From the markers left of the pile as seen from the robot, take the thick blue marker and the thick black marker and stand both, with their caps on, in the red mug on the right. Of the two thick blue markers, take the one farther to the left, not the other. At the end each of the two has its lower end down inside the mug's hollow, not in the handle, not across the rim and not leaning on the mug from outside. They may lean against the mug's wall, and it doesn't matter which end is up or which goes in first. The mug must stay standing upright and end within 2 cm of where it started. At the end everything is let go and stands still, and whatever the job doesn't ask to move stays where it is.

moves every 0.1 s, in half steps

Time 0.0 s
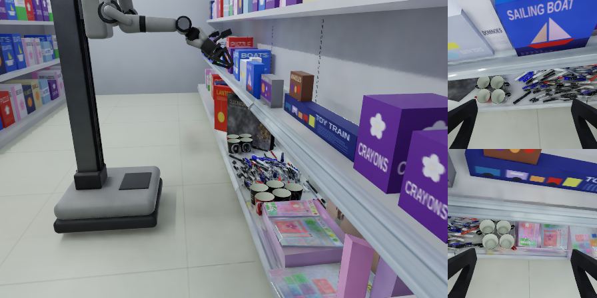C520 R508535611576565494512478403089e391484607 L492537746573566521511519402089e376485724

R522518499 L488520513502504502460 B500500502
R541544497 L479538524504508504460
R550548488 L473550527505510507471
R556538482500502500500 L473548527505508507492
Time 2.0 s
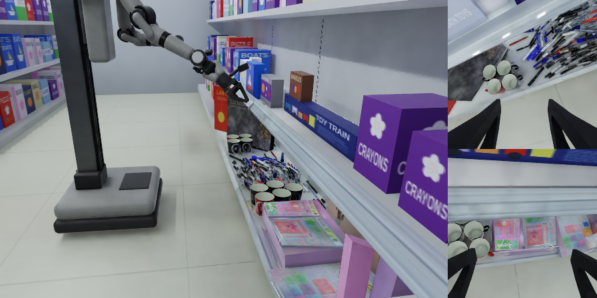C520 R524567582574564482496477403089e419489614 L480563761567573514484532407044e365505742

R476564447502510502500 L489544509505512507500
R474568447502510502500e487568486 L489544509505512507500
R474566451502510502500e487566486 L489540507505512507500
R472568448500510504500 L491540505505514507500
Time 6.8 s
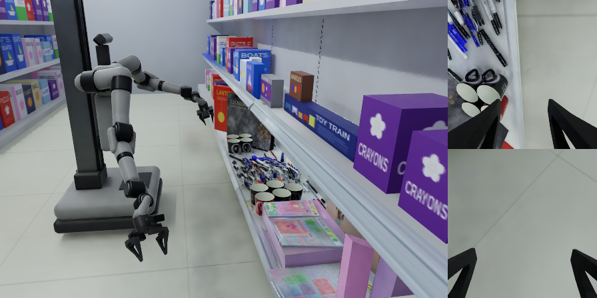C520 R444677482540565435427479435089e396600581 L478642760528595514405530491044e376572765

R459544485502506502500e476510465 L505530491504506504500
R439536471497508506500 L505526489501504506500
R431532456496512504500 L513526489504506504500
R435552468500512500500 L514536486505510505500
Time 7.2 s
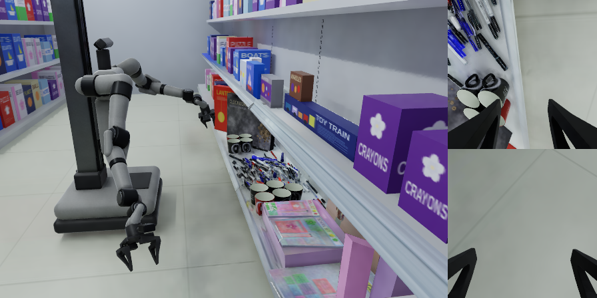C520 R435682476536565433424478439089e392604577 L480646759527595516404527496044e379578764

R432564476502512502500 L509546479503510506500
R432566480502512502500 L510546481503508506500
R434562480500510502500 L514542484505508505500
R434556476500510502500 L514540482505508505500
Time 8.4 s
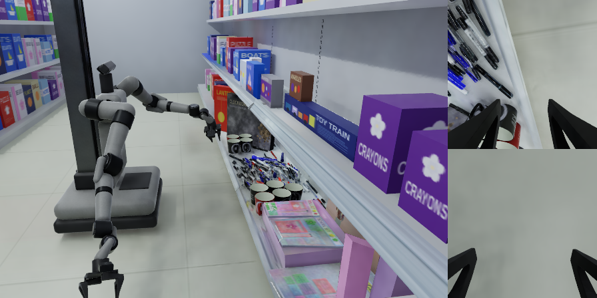C520 R401711466520565427412478457089e383632573 L488666748523596518403522508044e388606759

R435556486500510500500 L517544476
R431558490500512502500 L517542476
R431560490502512502500 L519540478
R428538496502512502500 L519542476
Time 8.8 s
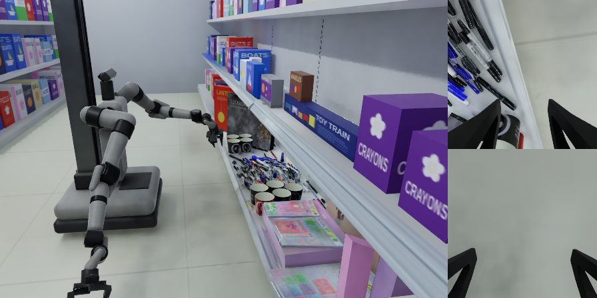C520 R388720464514566426409479464089e380641572 L492673743523596518403521508044e392614756

R427520501500510504500 L519542476e527518479
R455510509500508498500 L513534475e522504481
R475504505 L518514482
R483498504 L520508486
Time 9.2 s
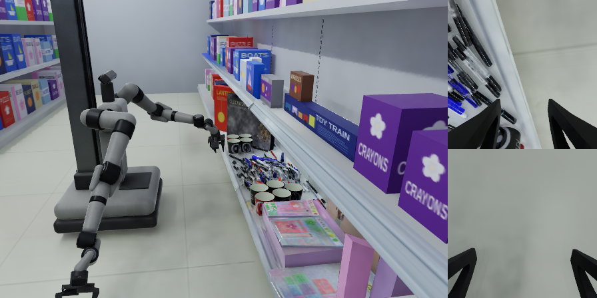C520 R378722465510566425407479469089e382639570 L494680739520596518402519508044e396617753

R489498505 L516512488
R500498504 L514514485
R498498502 L514512487
R496502504 L511510489
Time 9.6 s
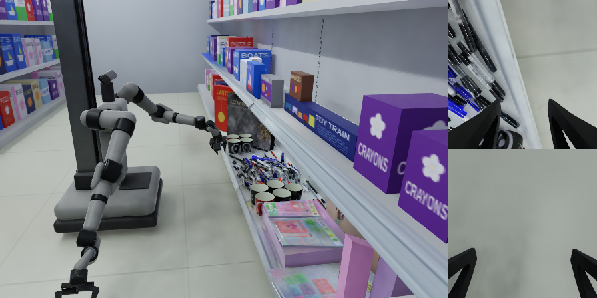C520 R378721466510565425407479469089e385636569 L496682737521596518402520508044e398619750

R493502505 L509510489
R495502505 L509512491
R496502504 L509512491
L505508493
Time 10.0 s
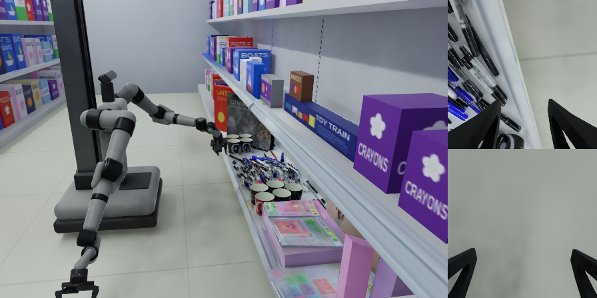C520 R378721466510565425407479469089e385635569 L498683736521596518402520507044e399620748

R496502502 L503504494
R496504502 L502502498
R496502502
hold
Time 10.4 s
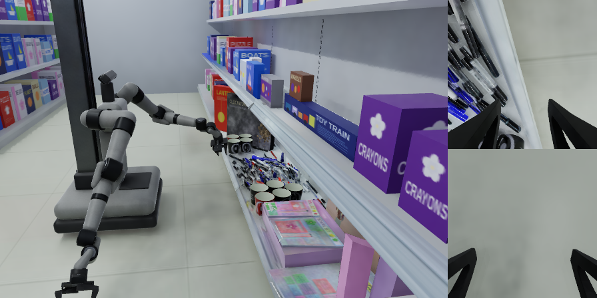C520 R378721467510566425407479469089e386634568 L498683736521596518402520507044e400620748

hold
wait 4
B505501500
B509502500
B514503500
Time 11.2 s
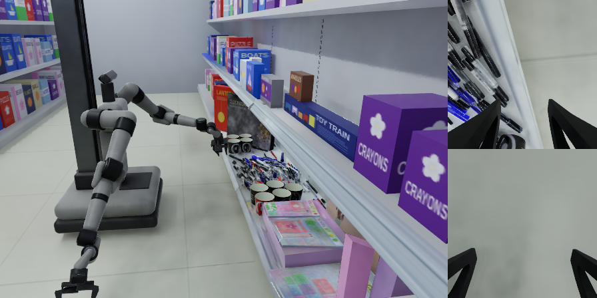C520 R378721467510566425407479469089e387634569 L499683736521596519402520507044e401620748

B517504500
B518505500
B519506501
B519506501
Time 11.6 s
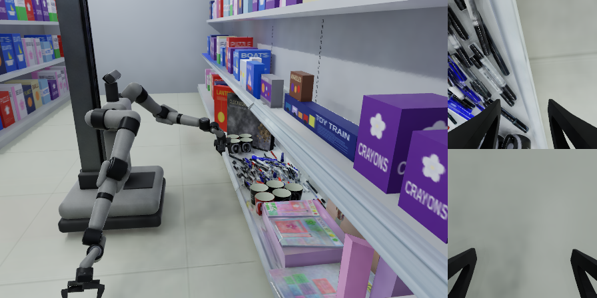C520 R383721468510566425407479469089e391634570 L503683737521596519402520507044e405620750

B519506501
B518506500
B518505500
B518505501
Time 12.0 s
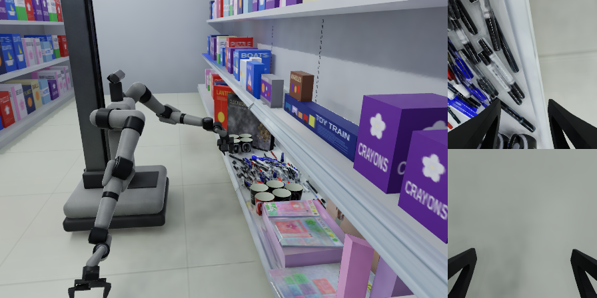C520 R388721470510566425407479469089e396634572 L508683739521596519402520507044e410620752

B518505501
B519505500
B519506501
B519506501
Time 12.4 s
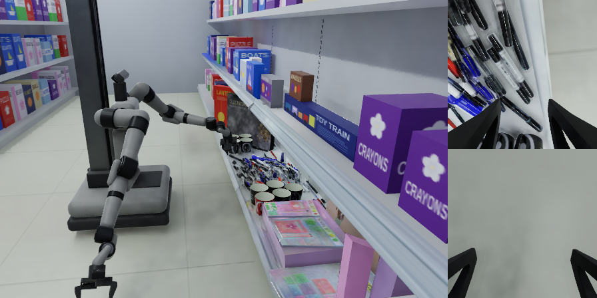C520 R393721472510566425407479469089e401634574 L513683741521596519402520507044e414620753

B519506500
B518506500
B518505501
B518505501
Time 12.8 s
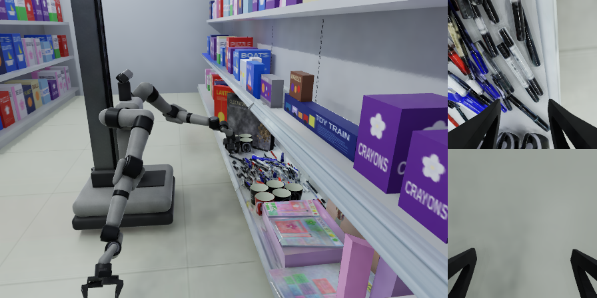C520 R397721474510566425408479468089e405634575 L517683743521596519402520507045e418620755

B518505501
B519505500
B519506500
B519506501
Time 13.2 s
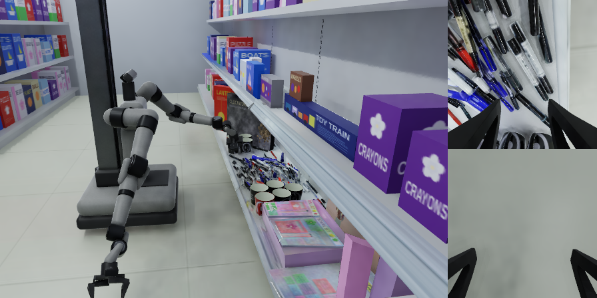C520 R403721476511566425408479468089e410634577 L522683745521596519402520507045e424620757

B518506501
B518505500
B518505500
B518505501
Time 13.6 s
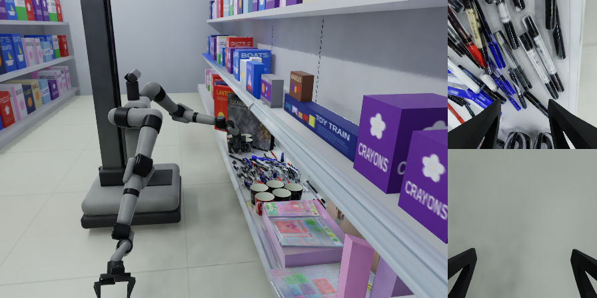C520 R408721477511566425408479468089e415634579 L526683747521596519402520507045e428620759

B519506501
B519506501
B519506501
B519505500
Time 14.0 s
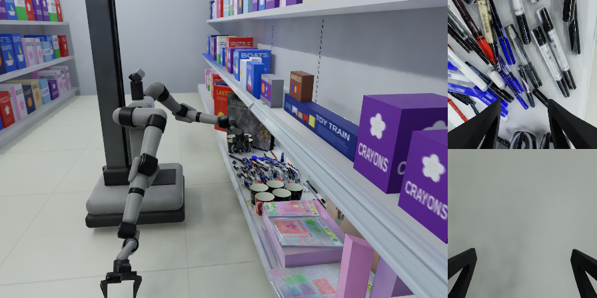C520 R413721479511566425408479468089e420634581 L531683749521596519402520507045e433620761

B518505500
B518505500
B518506501
B518506501
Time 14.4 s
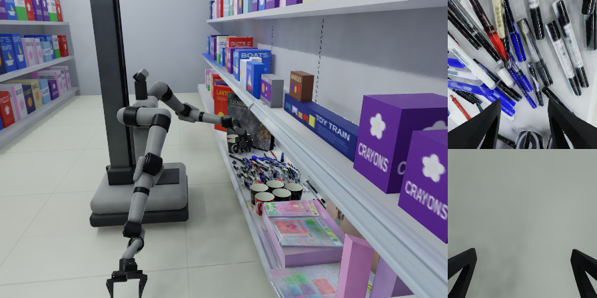C520 R417721481511566425408479468089e425634583 L536683751521596519402520507045e437620763

B519506501
B519505500
B519505500
B519505501
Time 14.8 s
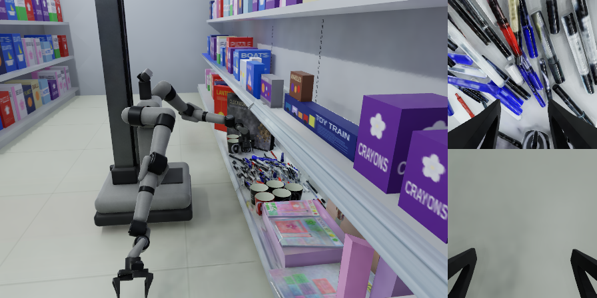C520 R422721483511566425408479468089e429634584 L540683752521596519402520507045e442620764

B518506501
B518506501
B518506500
B518505500
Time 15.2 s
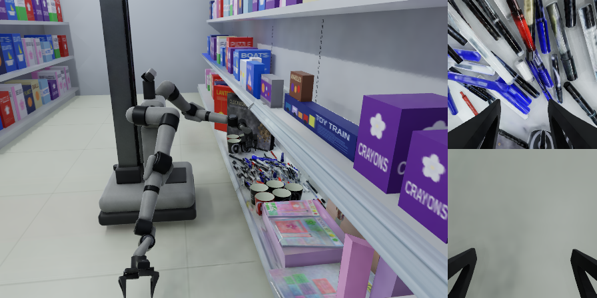C520 R427721485511566425408479468089e434634586 L545683755521596519402520507045e446620766

B519505501
B519505500
B519506501
B519506501
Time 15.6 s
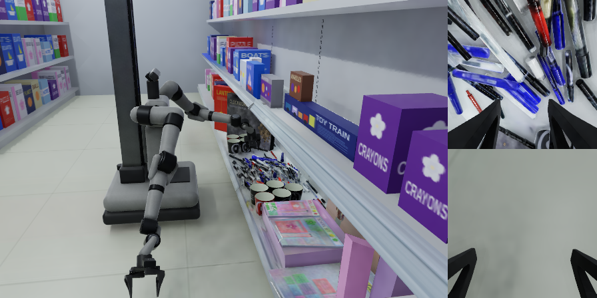C520 R432721486511566425408479468089e439634588 L550683756521596519402520507045e451620768

B518506501
B518505500
B518505500
B518505501
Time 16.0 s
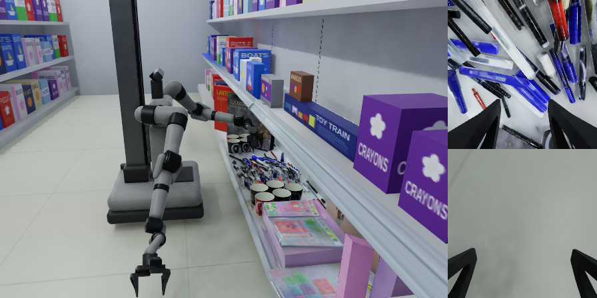C520 R437721488511566425408479468089e444634590 L554683758521596519402520506045e456620770

B519505501
B519506500
B519506500
B518506501
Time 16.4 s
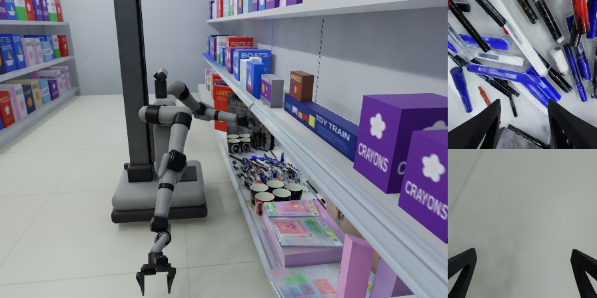C520 R442721490511566425408479468089e448634592 L559683760521596519402520506045e460620772

B518506501
B518505501
B518505501
B519505500
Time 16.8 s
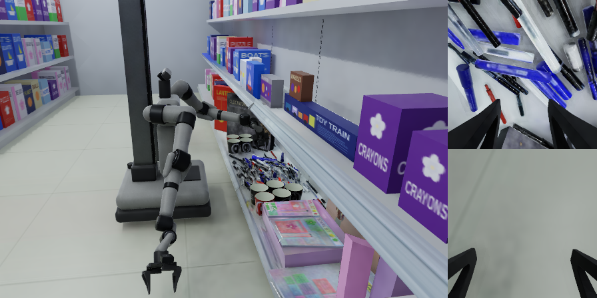C520 R447721492511566425408479467089e453634594 L563683762521596519402520506045e465620774

B519505500
B519506501
B519506501
B518506501
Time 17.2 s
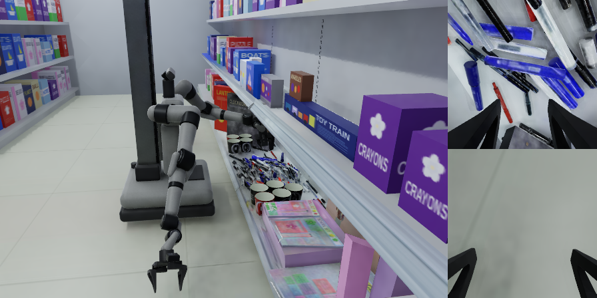C520 R452721494511566425408479467089e458634596 L568683764521596519402520506045e469620776

B518505500
B518505500
B518505500
B519506501
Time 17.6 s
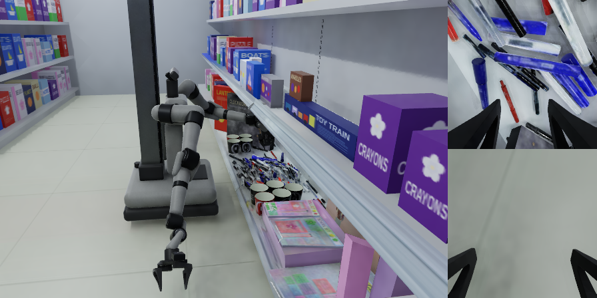C520 R456721496511566425408479467089e463634597 L573683766521596519402520506045e474620777

B519506501
B519506500
B519505500
B518505501
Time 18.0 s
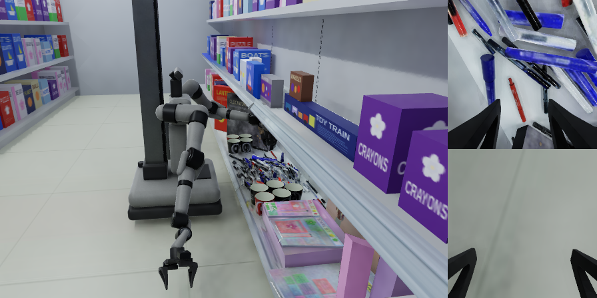C520 R461721498511566425408479467089e467634599 L577683768521596519402520506045e479620779

B518505501
B518506501
B518506500
B519506500
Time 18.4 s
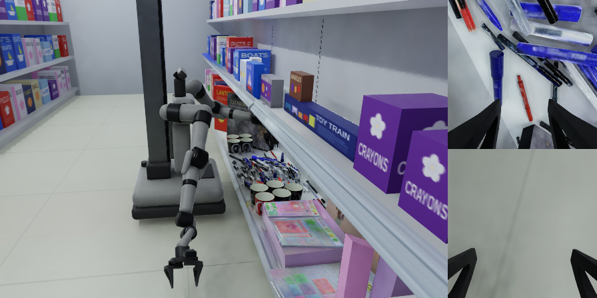C520 R465721499511566425408479467089e472634601 L581683770521596519402520506045e483620781

B519505501
B519505501
B518505500
B518505500
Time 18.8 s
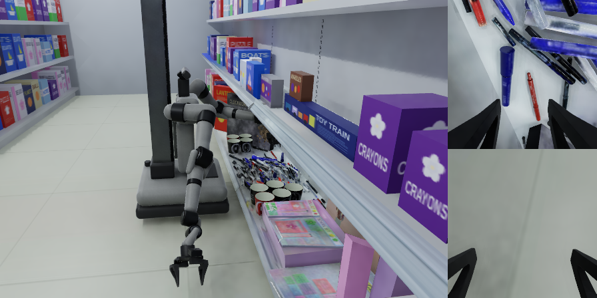C520 R471721501512566425408479467089e477634603 L586683772521596519402520506045e488620783

B518506501
B518506501
B519506501
B519506501
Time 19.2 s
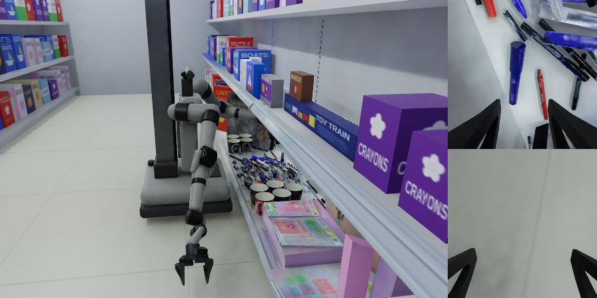C520 R476721503512566425408479467089e482634605 L591683774521596519402520506045e492620785

B519505500
B514504500
B509503500
hold
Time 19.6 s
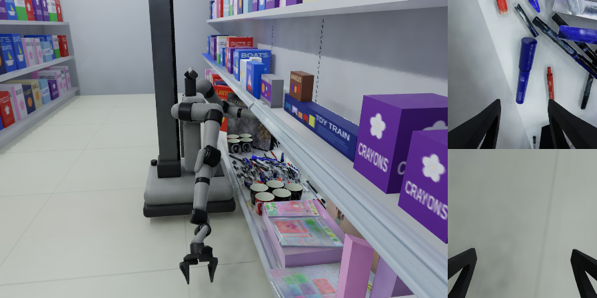C520 R479721505512566425408479467089e485634606 L594683776521596519402520506045e496620786

hold
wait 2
L503518496495506505494
L505532495490512511494
L507546493488514514500
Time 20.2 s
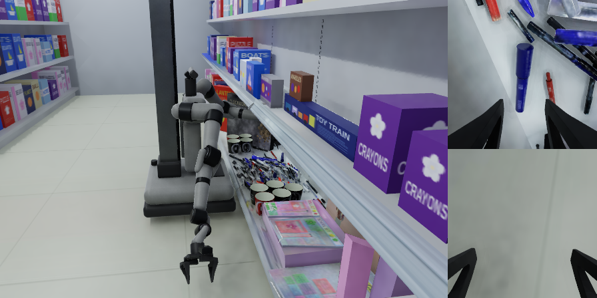C520 R480721505512566425408479467089e486634606 L595688776516598515402515511039e498621784

L509552491488514514500
L512552487491510509500
L512546487495506503500
L509526491
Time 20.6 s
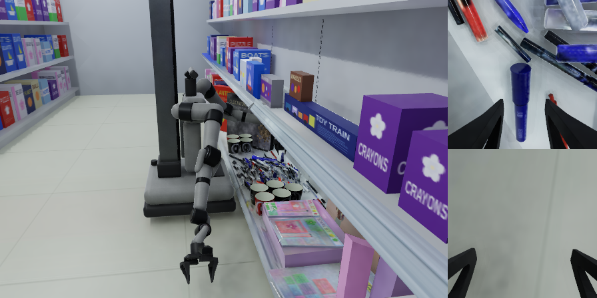C520 R480721505512566425408479467089e486634606 L596698774510599509402509517039e503623778

L507522495
L508526499
L504524501
L505518497
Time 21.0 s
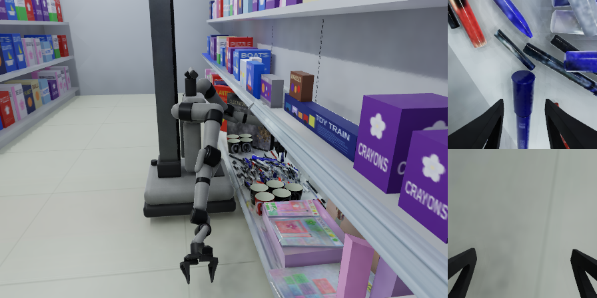C520 R480721505512566425408479467089e486634606 L597702774511599509402509517039e504623775

L504518499
L502518500
L502518498
L502518498
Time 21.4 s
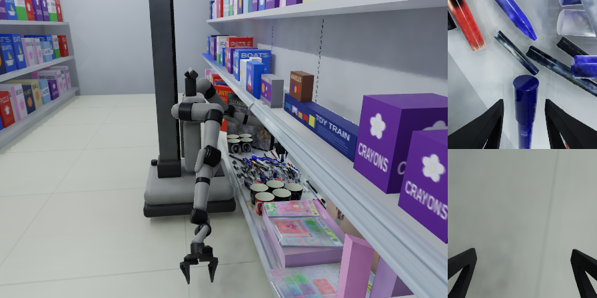C520 R480721505512566425408479467089e486634606 L597704775511599509402510517039e506624773

L502518498
L500514498
L501510496
L502512498
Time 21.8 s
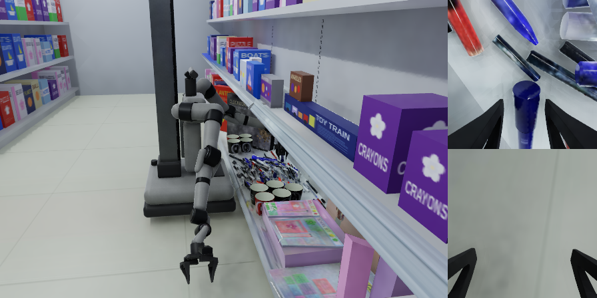C520 R480721505512566425408479467089e486634606 L598706775511599509402510517039e507624772

L500510498498500500461
L500504498498500500461
L500502500500500500477
L500502500500500500479
L502502498500500500479
L500502500500500500479
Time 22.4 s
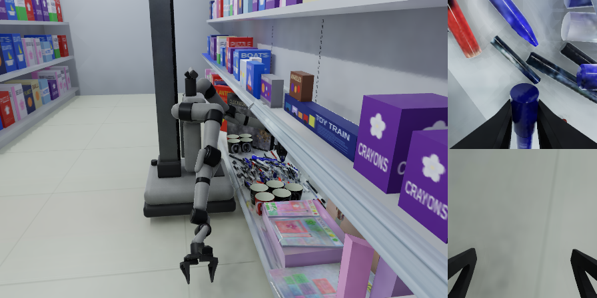C520 R480721505512566425408479467089e486634606 L598707775511599509402509517022e507624771

hold
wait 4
L500494500
L500488498
L496472499
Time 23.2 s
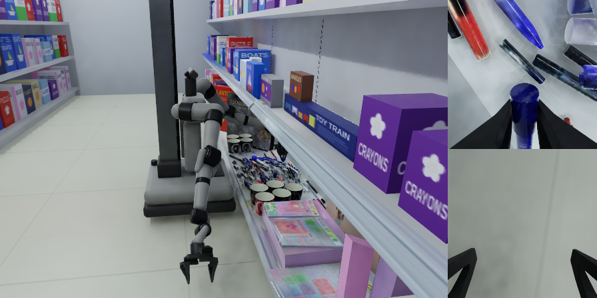C520 R480721505512566425408479467089e486634606 L598705773513599508402511518022e506624772

L492460503500496502490
L489446507495490503490
L487438506495484507490
L484442488489486507490
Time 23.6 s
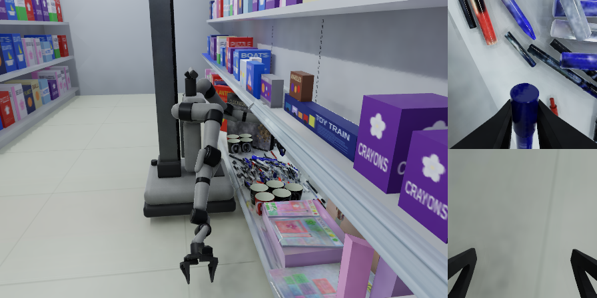C520 R480721505512566425408479467089e486634606 L596694772510599504401509510022e503622778

L487442466481488504490
L480456453477490503490
L477466450477492503490
L473478444475494505490
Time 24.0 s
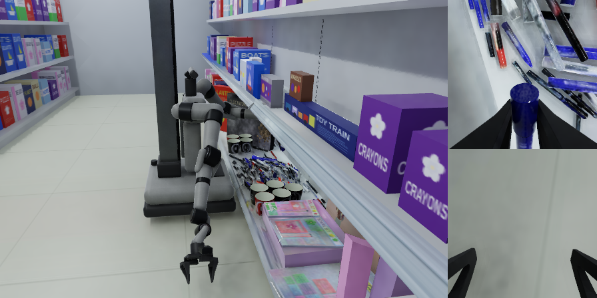C520 R480721505512566425408479467089e486634606 L594685763510599490401510503022e500622783

L476480442473494502490e485496518
L478478442473494502490e488494516
L481478445476496501490
L486472440474496498490
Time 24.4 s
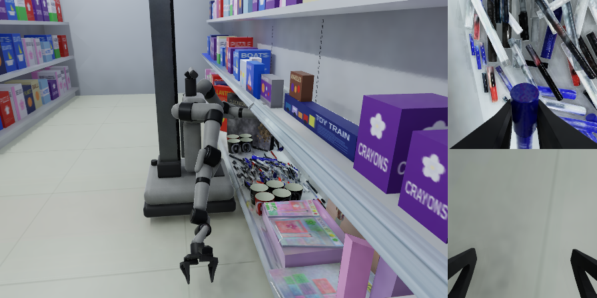C520 R480721505512566425408479467089e486634606 L589679748508595469400508497022e496622785

L484474439474494498490
L480482441474494500490
L480480439472494500490
L482478439474494500490
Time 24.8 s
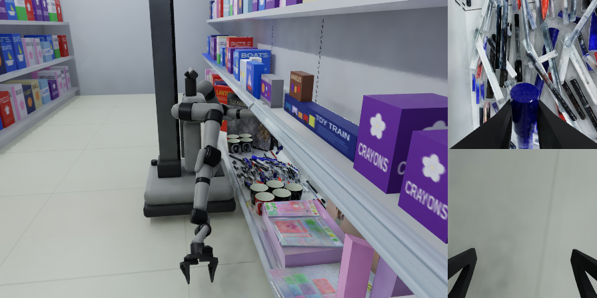C520 R480721505512566425408479467089e486634606 L586673735510587452401507492022e494626786

L482478439476494501490e490516501
L482480437476496499490e490518499
L480478437478496499490
L476484436480496501490
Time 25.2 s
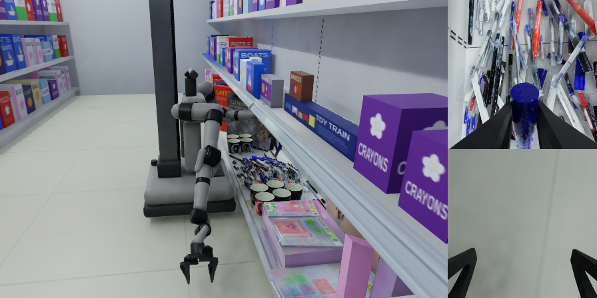C520 R480721505512566425408479467089e486634606 L582669722512578439401506488022e491630785

L480482437480496501490
L481478433480496499490
L479480433480496499490
L479482433482498500490
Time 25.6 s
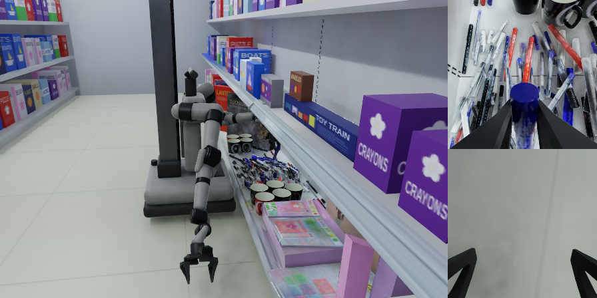C520 R480721505512566425408479467089e486634606 L578665709514569429401504484022e490636783

L477484432484498500490
L477482430484498500490
L472486427484498502490
L473486430486498502490
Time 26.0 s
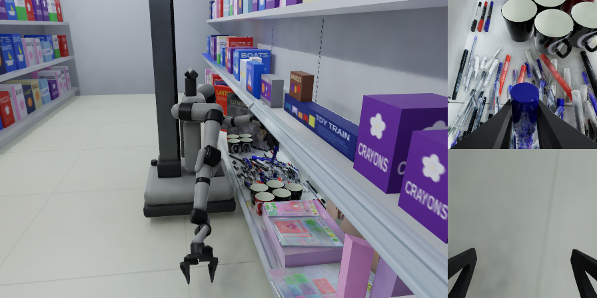C520 R480721505512566425408479467089e486634606 L574661696516561423402502481022e489641778

L473486430488500500490
L473484430488500498490
L473486432490498501490
L473488432492498501490
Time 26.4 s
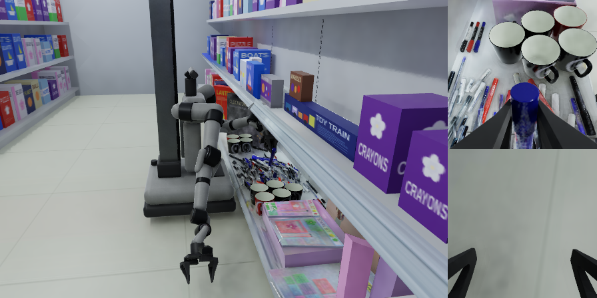C520 R480721505512566425408479467089e486634606 L568659682517556419402500480022e489646772

L475486432492500499490
L475486432492500499490
L475488434492498499490
L473488432494500499490
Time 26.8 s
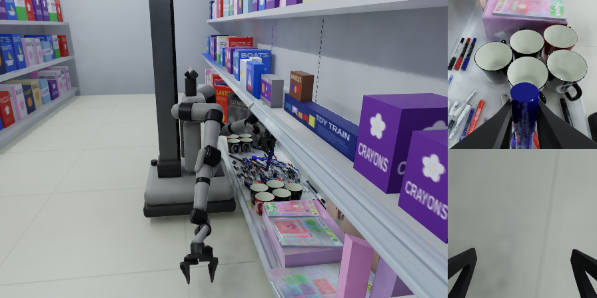C520 R480721505512566425408479467089e486634606 L563657669517552416402500480022e490649765

L473490432496500499490
L475490434
L474494436496498499490
L474498436
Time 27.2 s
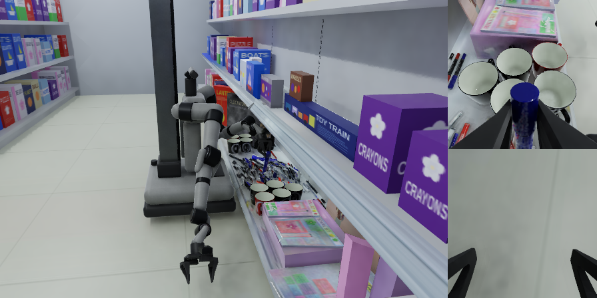C520 R480721505512566425408479467089e486634606 L557654655518549415402500480022e491651757

L475500434
L475496434
L474494436
L476496440498500502490
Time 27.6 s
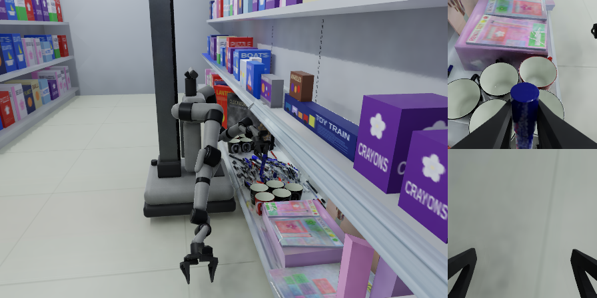C520 R480721505512566425408479467089e486634606 L551653642518549414402500480022e492652748

L483498449
L487500460
L491500477
L492502483
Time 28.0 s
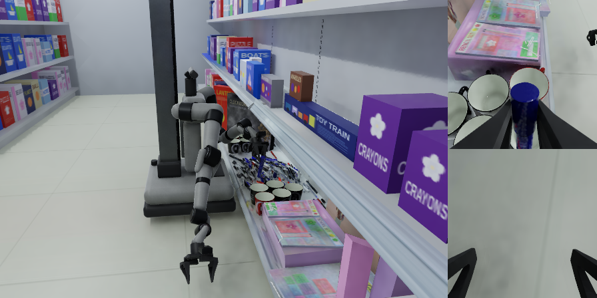C520 R480721505512566425408479467089e486634606 L548652635518548414402499480022e492653742

L495504481
L489504478
L492504483
L496504485
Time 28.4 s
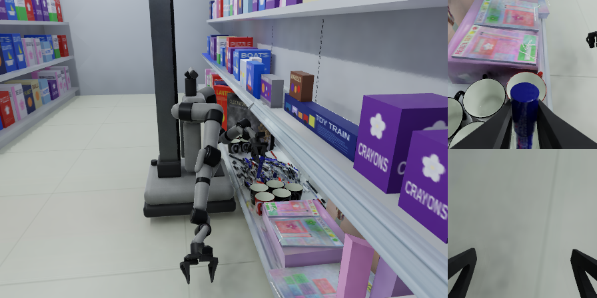C520 R480721505512566425408479467089e486634606 L547651631518548414402499480022e492653740

L496506485
L494504485498500500490
L494504487
L495506491
